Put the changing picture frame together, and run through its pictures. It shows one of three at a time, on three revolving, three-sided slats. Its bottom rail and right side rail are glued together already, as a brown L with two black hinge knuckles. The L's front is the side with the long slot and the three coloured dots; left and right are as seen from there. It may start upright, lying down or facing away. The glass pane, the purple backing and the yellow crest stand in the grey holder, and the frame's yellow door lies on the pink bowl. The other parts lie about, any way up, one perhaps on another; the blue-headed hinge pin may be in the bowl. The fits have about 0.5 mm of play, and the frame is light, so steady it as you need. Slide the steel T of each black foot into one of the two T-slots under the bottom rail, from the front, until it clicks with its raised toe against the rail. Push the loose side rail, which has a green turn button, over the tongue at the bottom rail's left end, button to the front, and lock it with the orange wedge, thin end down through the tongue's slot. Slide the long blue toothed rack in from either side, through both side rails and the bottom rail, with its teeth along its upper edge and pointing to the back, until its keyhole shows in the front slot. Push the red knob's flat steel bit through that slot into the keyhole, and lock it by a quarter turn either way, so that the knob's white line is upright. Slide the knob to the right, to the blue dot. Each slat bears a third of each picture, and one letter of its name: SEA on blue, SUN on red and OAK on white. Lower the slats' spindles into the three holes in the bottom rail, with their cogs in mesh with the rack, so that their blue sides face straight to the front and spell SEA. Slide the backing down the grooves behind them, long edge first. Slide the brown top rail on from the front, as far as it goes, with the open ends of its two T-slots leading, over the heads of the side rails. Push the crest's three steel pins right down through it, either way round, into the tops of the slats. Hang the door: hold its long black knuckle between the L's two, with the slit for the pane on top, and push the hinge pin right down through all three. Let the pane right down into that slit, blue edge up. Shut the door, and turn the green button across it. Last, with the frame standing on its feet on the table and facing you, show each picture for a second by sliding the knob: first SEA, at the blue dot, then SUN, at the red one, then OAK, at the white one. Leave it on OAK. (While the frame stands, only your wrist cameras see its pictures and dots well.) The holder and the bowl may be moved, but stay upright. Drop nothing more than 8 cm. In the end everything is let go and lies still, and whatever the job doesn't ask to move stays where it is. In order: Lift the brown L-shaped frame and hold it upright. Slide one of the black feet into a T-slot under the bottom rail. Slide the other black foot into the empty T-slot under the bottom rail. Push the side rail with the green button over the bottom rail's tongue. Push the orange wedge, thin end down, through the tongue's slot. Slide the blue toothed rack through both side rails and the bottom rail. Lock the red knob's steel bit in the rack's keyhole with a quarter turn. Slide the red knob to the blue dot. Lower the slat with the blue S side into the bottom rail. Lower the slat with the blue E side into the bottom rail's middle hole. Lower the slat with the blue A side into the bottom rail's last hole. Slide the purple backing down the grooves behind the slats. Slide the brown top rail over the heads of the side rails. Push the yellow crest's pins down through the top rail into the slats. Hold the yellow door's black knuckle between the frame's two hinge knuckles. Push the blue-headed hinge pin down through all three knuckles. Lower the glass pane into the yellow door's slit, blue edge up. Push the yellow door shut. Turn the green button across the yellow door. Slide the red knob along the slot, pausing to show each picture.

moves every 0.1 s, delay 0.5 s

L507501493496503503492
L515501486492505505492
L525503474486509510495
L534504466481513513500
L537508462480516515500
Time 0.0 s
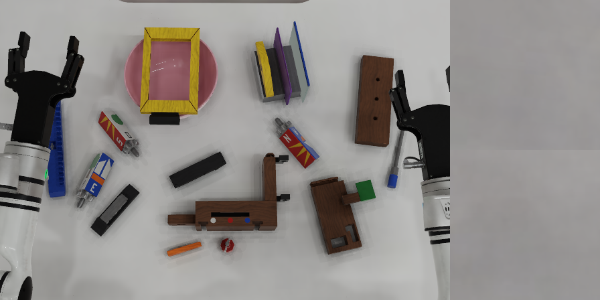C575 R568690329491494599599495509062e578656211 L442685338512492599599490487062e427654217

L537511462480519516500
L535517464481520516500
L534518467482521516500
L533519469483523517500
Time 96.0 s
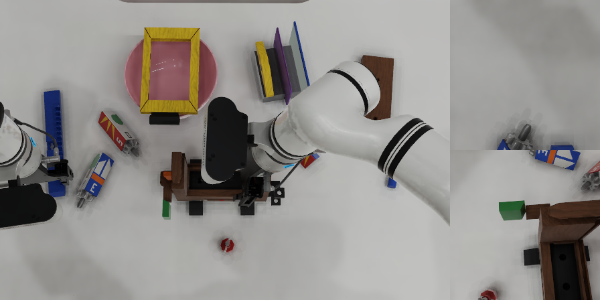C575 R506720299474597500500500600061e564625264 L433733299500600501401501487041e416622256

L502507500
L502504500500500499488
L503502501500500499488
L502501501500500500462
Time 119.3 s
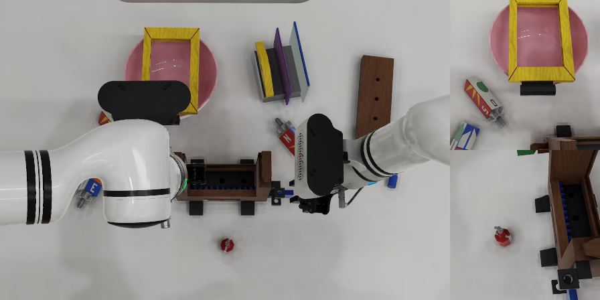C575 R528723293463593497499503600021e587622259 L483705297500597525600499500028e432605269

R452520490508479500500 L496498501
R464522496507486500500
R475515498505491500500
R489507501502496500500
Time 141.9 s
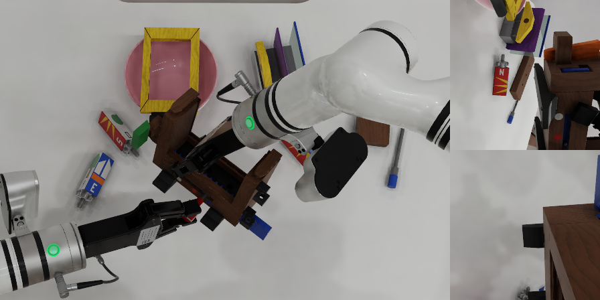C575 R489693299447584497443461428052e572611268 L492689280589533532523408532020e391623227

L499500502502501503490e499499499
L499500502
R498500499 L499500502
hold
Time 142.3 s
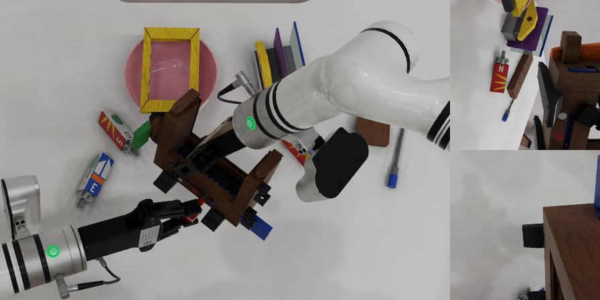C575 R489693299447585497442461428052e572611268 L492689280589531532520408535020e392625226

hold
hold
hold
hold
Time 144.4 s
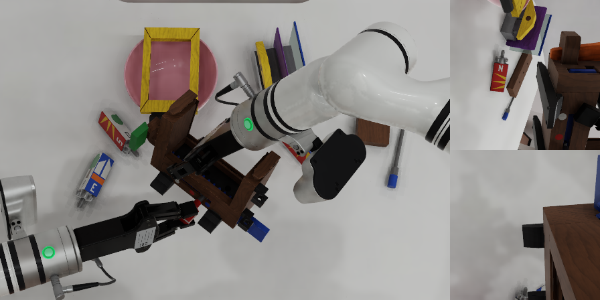C575 R488693298446584496443460428052e572612268 L491688280590530532518408534020e392625225

L500499502504502505490
R498499499 L499499502504502504490
R498499499 L499499502499499499490
R498499499 L499499502495496493490
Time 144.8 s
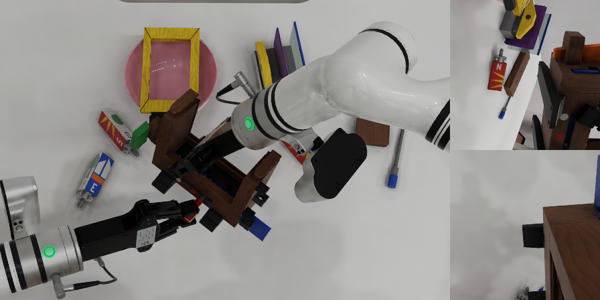C575 R488693299446584497443461428052e572612268 L492689280591528532516408535020e393627225

L500500502493495491490
L500500502493495491490
R499499498 L500500502498498497490
L500500501502501502490
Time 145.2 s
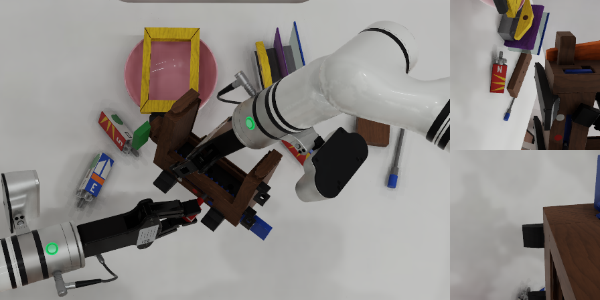C575 R489693299447585497443461428052e572611268 L492689280590531531521407531020e393625227

R498499499 L499500501503502505490
R498499499 L499500502503502505490
R498499499 L499500502502501503490
hold
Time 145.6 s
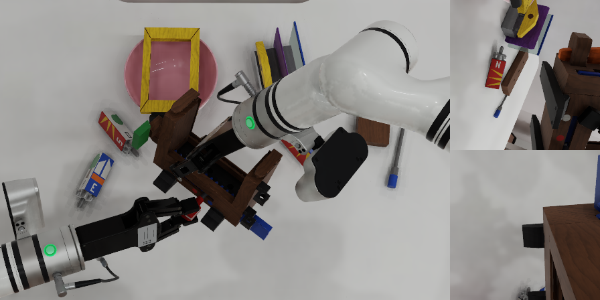C575 R489693299447585497442461428052e572611268 L492689281591524533510409539020e394629225

hold
hold
hold
hold
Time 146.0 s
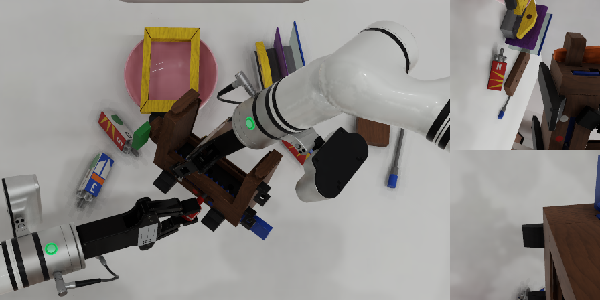C575 R489693299447585497443461428052e572611268 L492689281591527532515408536020e394627226

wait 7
L498499499
L497498497
L497498498500499498490
L498499500499499497490
R501501502 L499500501499499496490
R501501502 L499500502498499496490
R501501501 L500500503
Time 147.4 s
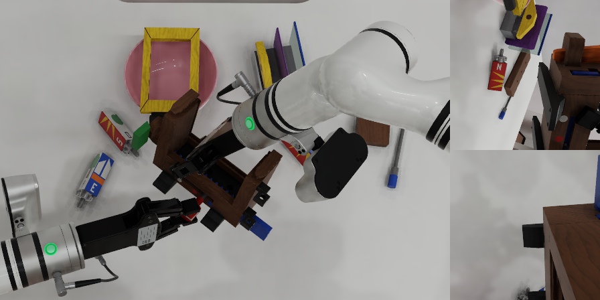C575 R488693298447584496443461428052e572611268 L492689280591528532516408536020e393627226

L502501503
L501501503502501502490
L501500502503502504490
L500499502504502505490
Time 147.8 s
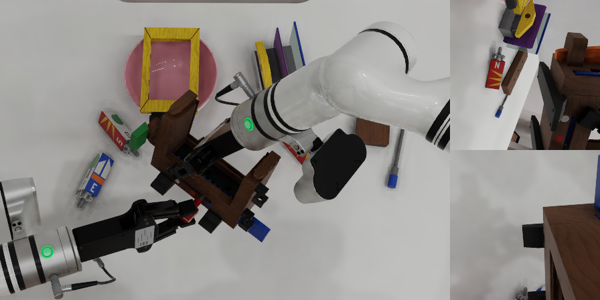C575 R488693298446584496443460428052e572611268 L491689280591525532512408537020e394628225

L500499502504502504490
L500499501499499498490
L500499501495496493490
R502501502 L500500500493495491490
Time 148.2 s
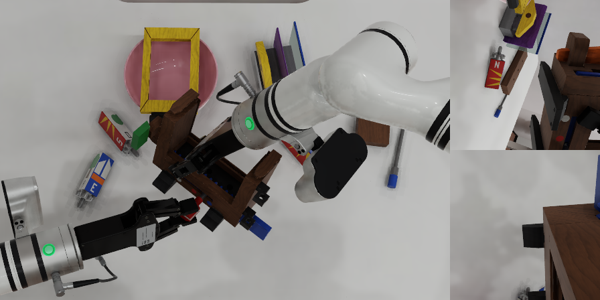C575 R488693299447584497443461428052e572612268 L492689280592525532512408536020e395629226

R502501502 L500500500493496491490
R502501501 L500500500498499497490
L500500499502501503490
L500499499504502504490
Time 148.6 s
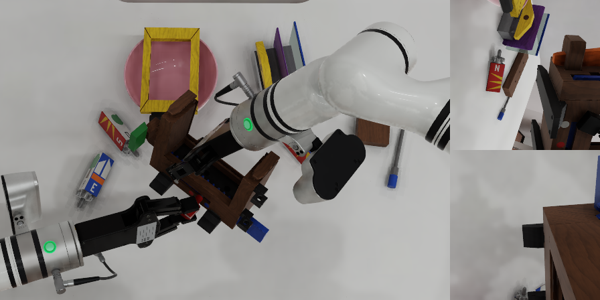C575 R488692298446584496443460428052e572612268 L492689281591526532514407535020e394628226

L499499500504503504490
L499499500502502502490
hold
hold
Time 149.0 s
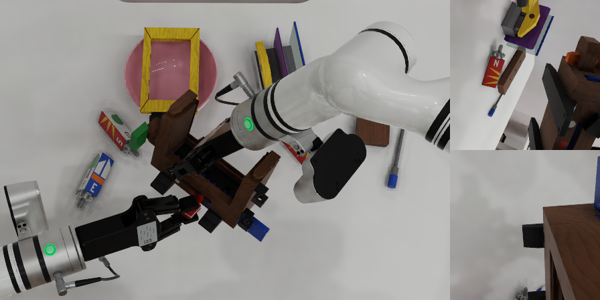C575 R488693298446584496443460428052e572612268 L492689281592521534505409541020e396631225

hold
hold
hold
L501499500
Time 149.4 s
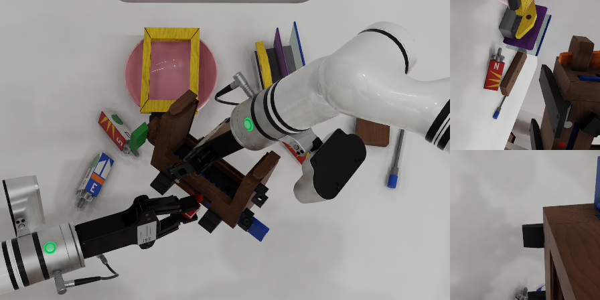C575 R488693298446584496443460428052e572612268 L492689281592523533510408538020e395630226

L501500500
L501500500
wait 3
L502500501
L502501503
L502501502
hold
R498499499
R498499499
hold
hold
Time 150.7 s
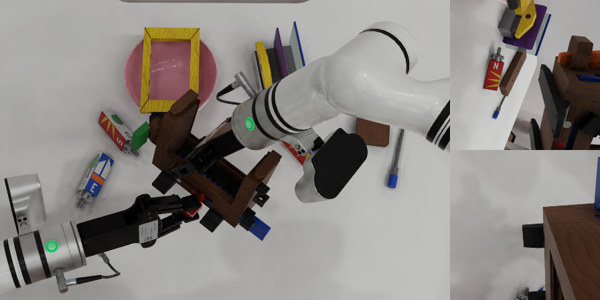C575 R488693298446584496443461428052e572611268 L493689282592523533510408537020e396630226

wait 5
L500500501497498496490
L500500501494496492490
L500500500491494489490
L500499500489492487490
L500499500489492486490
L500500500490492485490
L500500500490493485490
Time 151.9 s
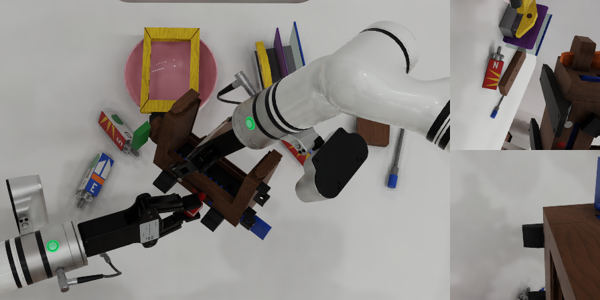C575 R489693299447585497442461428052e572611268 L493689282592521533506409540020e397631226

L500500500489493486490
L500500500489493486490
L500500500489492486490
L500500500490492486490
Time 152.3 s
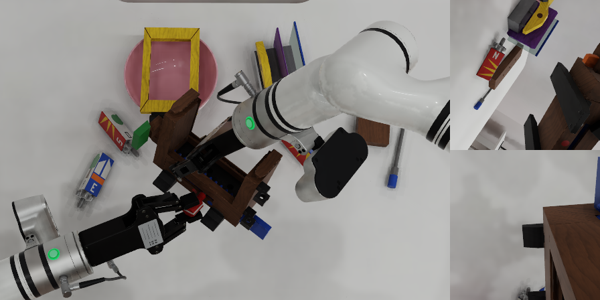C575 R489693299447585497442461428052e572611268 L493689282591509541485416553020e401638222

R499499499 L500500500490493486490
R499500498 L500500500489493486490
R499500498 L500500499489492486490
R498499498 L500500499490492486490
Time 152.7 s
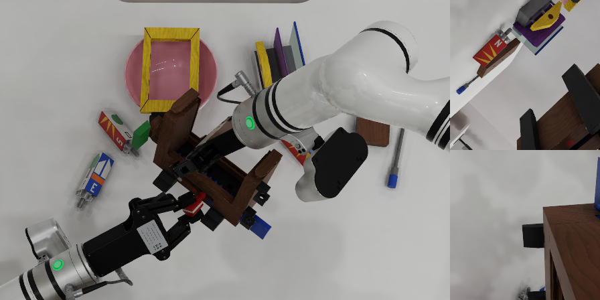C575 R489693299447585497442461428052e572611268 L493689282587498549463431562020e408644218

R499499498 L500500499490493486490
R499500498 L500500499489493486490
R499500498 L500501499489493486490
R499500498 L500501499490493486490
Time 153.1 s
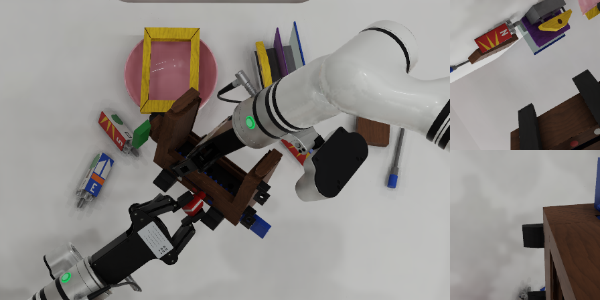C575 R489693299447585497442461428052e572611268 L493689283580490560444451566020e414649214

L500501499490493487490
L501501499489493487490
L501501499489493486490
L501501499491494488490
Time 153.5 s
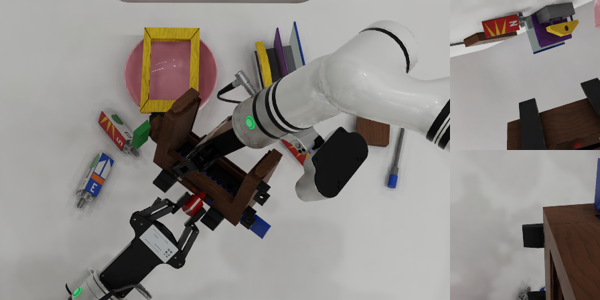C575 R489693299447585497442461428052e572611268 L492688283570484570429474565020e421653209

L502501499493495491490
L502501499496498496490
L502501499
L502501498
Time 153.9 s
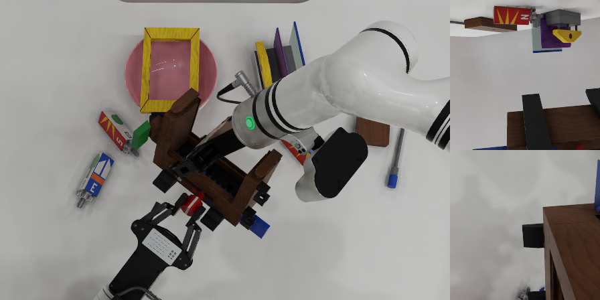C575 R489693299447584497442461428052e572611268 L492688283559482579420499559020e426654204

L502501498
L502501498
L502501498
L502501498
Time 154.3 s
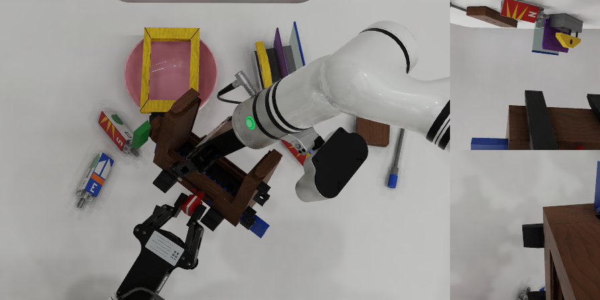C575 R489693299447584497442461428052e572611268 L492688284552483584417512554020e428655200

L502501498
L502501498
L502501498
L502501498
L502501498
L502501498
L502501498502502503490
L502501498504504506490
L502501498505505507490
L502501498505504507490
L502501499503503504490
hold
L501501499
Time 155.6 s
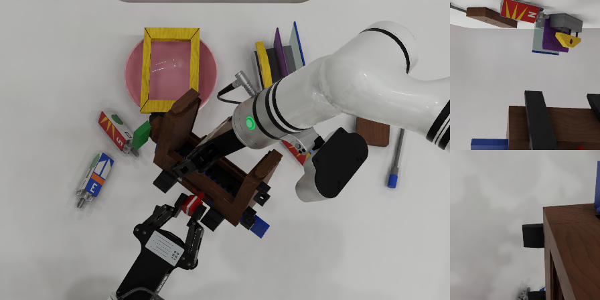C575 R489693299447585497442461428052e572611268 L492688283553483583417509555020e428655201

L501501499
L501501499
L502501499
L502501499
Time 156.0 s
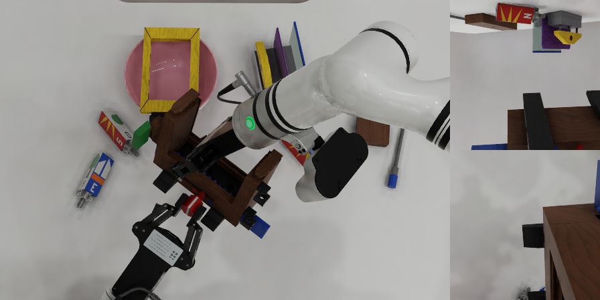C575 R489693299447584497442461428052e572611268 L492688283557482580419501558020e427655203

L501501499
L501501499
L502501499
L502501499
L501501499
L501501499
L502501499500500501514
L502501499500500501513
L501501498500501500511
R505502506 L499499498
R505502505
R503501504
R502500503
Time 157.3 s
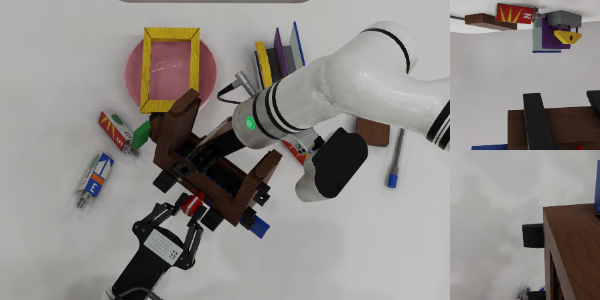C575 R488692298446584496443460428052e572612268 L492689283558483580419501559025e427655203

R502500502
hold
hold
hold
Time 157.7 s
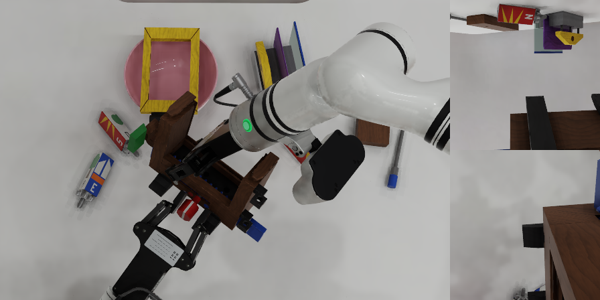C575 R487693298446584496443460428052e572612268 L492689283558483580419501559031e427655203

L493503491
L487504483
L485506480
L486505481
R502510498502495499490 L492504489
R503519497503490498490 L496502497
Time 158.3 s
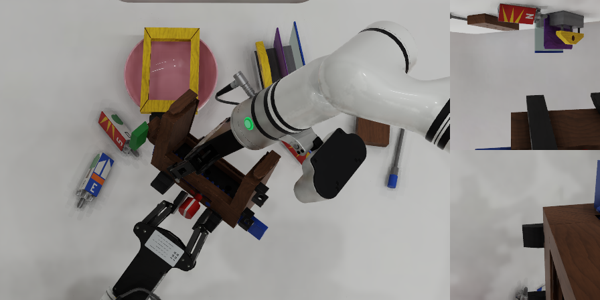C575 R488692298446584496443460428052e572611268 L492688282558482579419501559031e427655203

R505534491505483496490
R506543488508478496490
R507548483511476496490
R508549482513476496490
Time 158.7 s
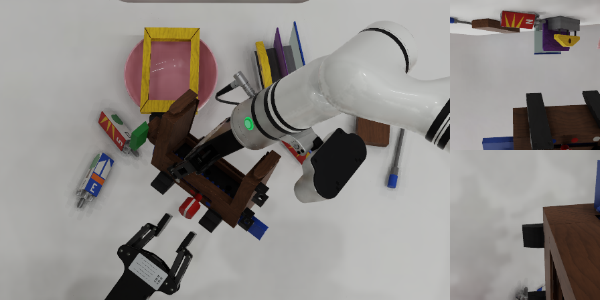C575 R488693298446584496444461427052e571612268 L487690275558482579420500559031e426654200

R508543479514478497490
R506538477515480498490
R503527481511485499490
R501518485507489499490
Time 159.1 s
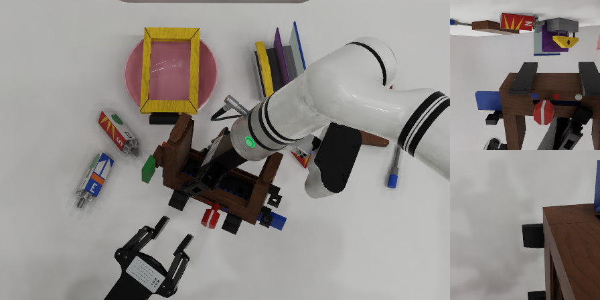C575 R491707296452588492465473410052e567618267 L487690275558482579420500559031e426654200

R499508493504495500490
R499503495
R498501498
hold
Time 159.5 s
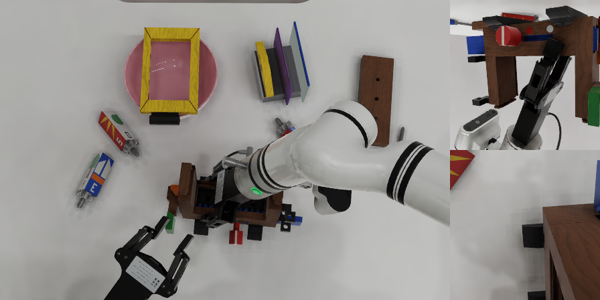C575 R495723289459591497493494400052e568625263 L487690275558482579420500559031e426654200

hold
R499500498
R499500498
hold
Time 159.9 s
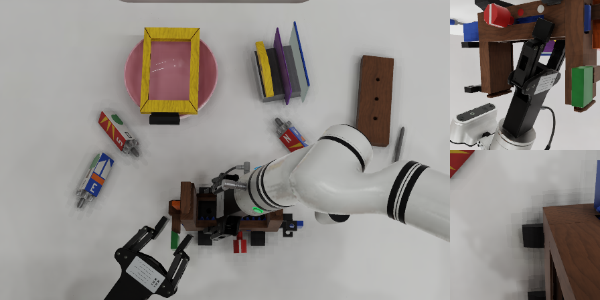C575 R495727286459591499499499400052e570626262 L486690275558482579420501559031e426654200

hold
hold
R499503500
R499506501501499501490
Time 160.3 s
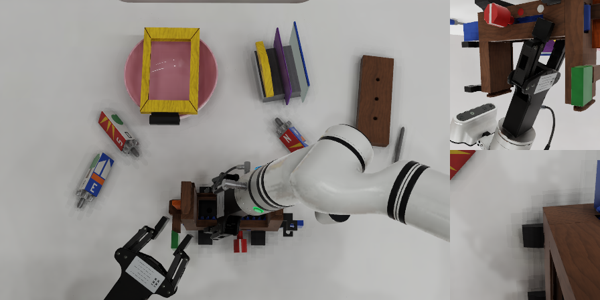C575 R495727286459591499499499400052e570627262 L486690275558482579419501559031e426654200

R499507501
R500506501
R500505500501500500490
R500505500
R500503499
hold
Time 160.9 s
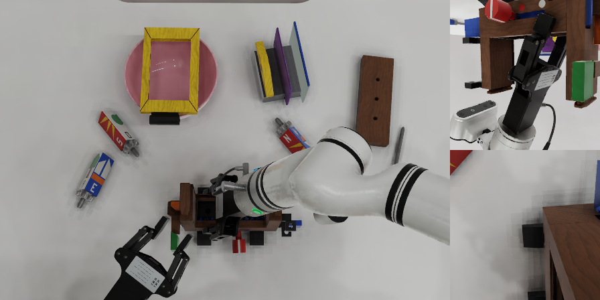C575 R495728287458591499500500400052e569627262 L486690275558482579419501559031e426654200

hold
hold
hold
hold
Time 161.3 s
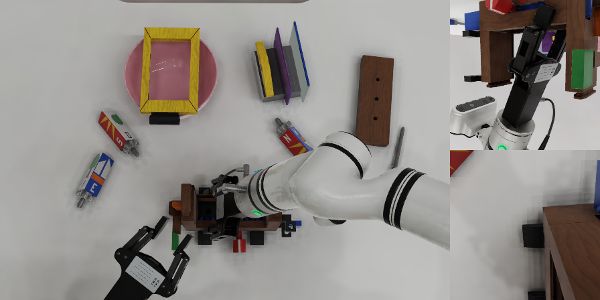C575 R495730287458591500500501400052e569629261 L486690275558482579419501559031e425654200

L496492498500500500468
L491483497500500500468
L493492489491504501480
L498505481481507502500
L504522477474510503500e460470480
L509532476472512503500e469474491
L509537478472511504500
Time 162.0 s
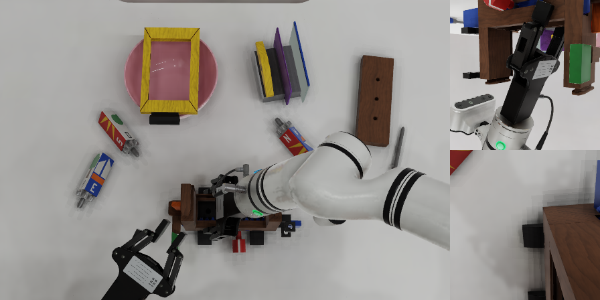C575 R494730287458591500500501400052e569629261 L485688275558483580419501559010e422652198

L510538477472512504500
L513539479471512504500
L513541482471511504500
L518545500475504504500e505509534
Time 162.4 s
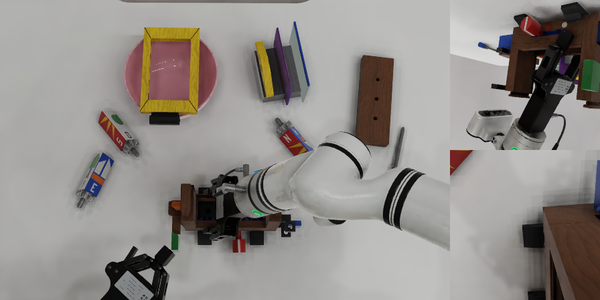C575 R494730287458591500500501400052e569629261 L485694268567507574426517565000e406642192

L521550517479498506500e520522531
L521540533488493506500
L519531538495490505500
L513521530498491503500
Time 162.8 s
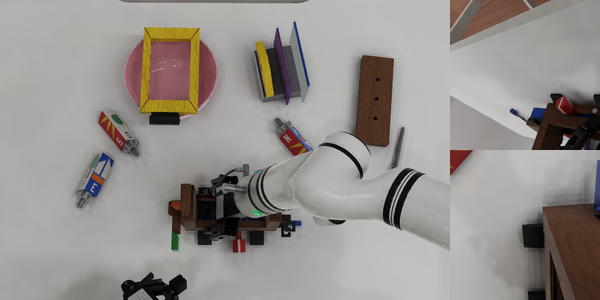C575 R494730287458591500500501400052e569629261 L489710259575538553434542563000e398637199

L509514520498493502500
L503507510500497502500
L502502503
hold
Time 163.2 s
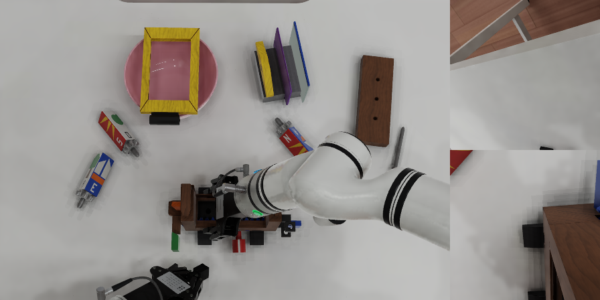C575 R494730287458591500500501400052e569629261 L496728267570556545428551548000e404643210

hold
hold
hold
hold
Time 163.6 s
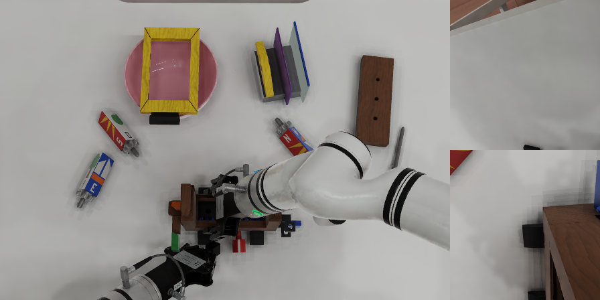C575 R494730287458591500500501400052e569629261 L499733274564559549423550541000e413649208

L507501501
L512502503
L515500504
L513500502
L508500501499500499500
L506501500
L506501500
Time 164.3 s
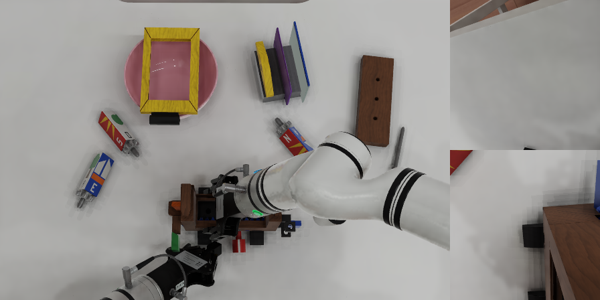C575 R494730287458591500500501400052e569629261 L500733274564559549423549541000e414650208

L508500500
L506500500
L506500500
L506500500
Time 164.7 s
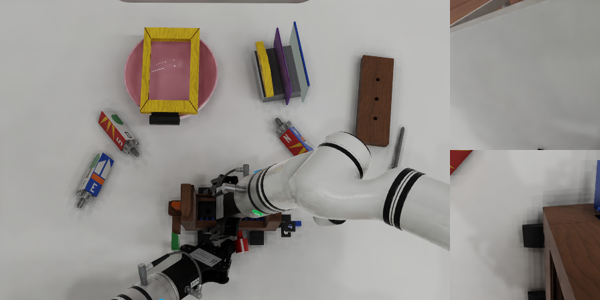C575 R494730287458591500500501400052e569629261 L505733275565558549424550541000e418652208

L504500500
L502500500
hold
hold
